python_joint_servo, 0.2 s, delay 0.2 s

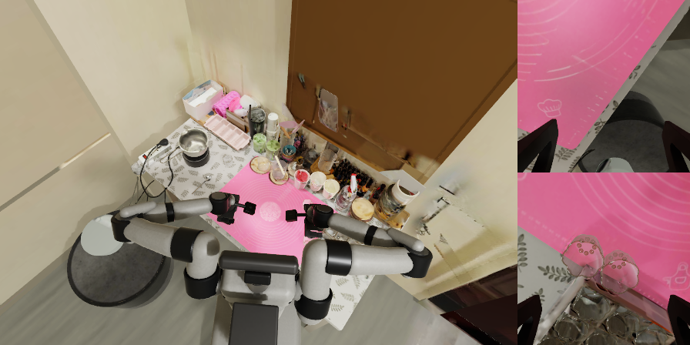R joints -53 78 -75 -145 -7 55 -57, 287 -192 139, -1 1 -100, 100 1 -1, 90. L joints -55 66 -75 -140 -9 58 -61, 315 138 140, 0 -4 -100, -99 11 0, 74. Camera -189 -3 1305, 52 3 -85, 7 -100 1
right.servo_j([-0.933, 1.362, -1.307, -2.524, -0.121, 0.960, -0.997])
right.gripper.move(0.090)
left.servo_j([-0.959, 1.149, -1.303, -2.437, -0.158, 1.006, -1.059])
left.gripper.move(0.074)

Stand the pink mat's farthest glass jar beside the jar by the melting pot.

right.servo_j([-1.094, 1.593, -1.496, -2.559, -0.085, 0.770, -0.925])
right.gripper.move(0.089)
left.servo_j([-1.030, 0.896, -1.341, -2.271, -0.153, 0.962, -1.102])
left.gripper.move(0.075)
